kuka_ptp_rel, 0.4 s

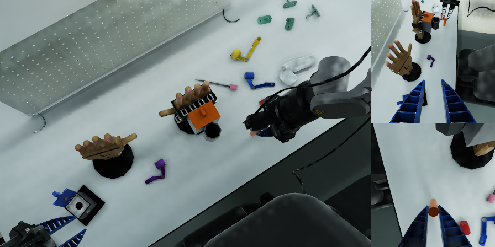R joints -38 -91 74 -121 97 -32 50, 233 -261 84, 7 37 -92, 97 -24 -2, 18. L joints 34 87 37 -123 -47 -67 -20, 250 233 322, 9 -73 -68, -98 -17 5, 29. Camera 189 9 1055, 17 -10 -98, -53 -85 0

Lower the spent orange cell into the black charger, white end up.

R: PTP_REL {A1 6.82, A2 -0.62, A3 -6.69, A4 1.85, A5 -38.94, A6 2.94, A7 -37.78}
R: GRIP(4.6)
L: PTP_REL {A1 -18.84, A2 -7.49, A3 -31.74, A4 3.47, A5 11.62, A6 3.61, A7 18.80}
L: GRIP(30.4)
